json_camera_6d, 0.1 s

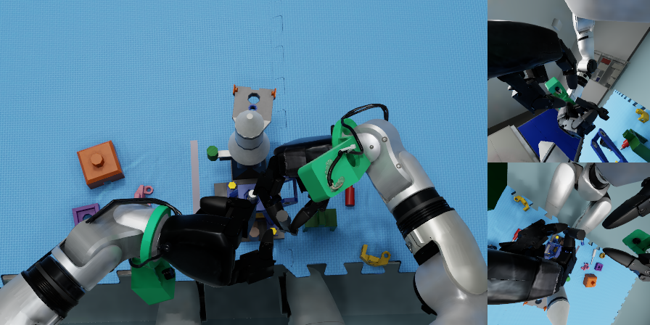R 59 81 895, -17 94 29, -94 -25 24, 9, tips -2 76 131, -1 92 130, -43 38 56. L 17 74 824, 69 -47 56, -70 -64 32, 28, tips 10 -69 133, 9 -101 134, -37 -38 67. Camera 1040, 0 -29 -96
{"right": {"position": [0.059, 0.081, 0.895], "rotation": [-0.300, 0.231, -0.926, -0.938, -0.245, 0.243], "gripper": 0.009, "thumb": [-0.002, 0.076, 0.131], "index": [-0.001, 0.092, 0.130], "middle": [-0.043, 0.038, 0.056]}, "left": {"position": [0.017, 0.074, 0.824], "rotation": [-0.208, 0.607, 0.767, -0.695, -0.644, 0.321], "gripper": 0.028, "thumb": [0.010, -0.069, 0.133], "index": [0.009, -0.101, 0.134], "middle": [-0.037, -0.038, 0.067]}}

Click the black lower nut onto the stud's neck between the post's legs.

{"right": {"position": [0.053, 0.074, 0.884], "rotation": [-0.275, 0.242, -0.931, -0.941, -0.265, 0.209], "gripper": 0.000, "thumb": [-0.002, 0.076, 0.131], "index": [-0.001, 0.093, 0.130], "middle": [-0.043, 0.038, 0.056]}, "left": {"position": [0.023, 0.074, 0.826], "rotation": [-0.211, 0.593, 0.777, -0.687, -0.656, 0.313], "gripper": 0.034, "thumb": [0.010, -0.069, 0.133], "index": [0.009, -0.101, 0.134], "middle": [-0.037, -0.038, 0.067]}}
